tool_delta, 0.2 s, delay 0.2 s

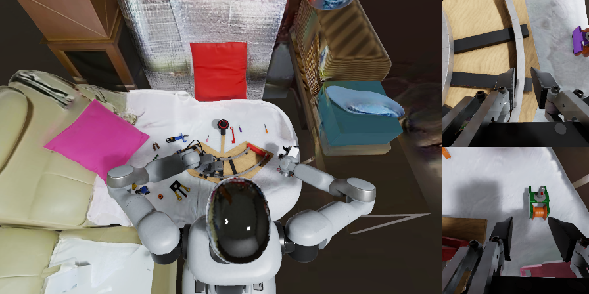R 402 1317 631, 20 82 54, 89 7 -45, 44. L 2 1295 506, 57 82 2, 6 -1 -100, 23. Camera 1396, 0 88 47, 100 1 0

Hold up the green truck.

R499511510502499499501 L500500500500500500501
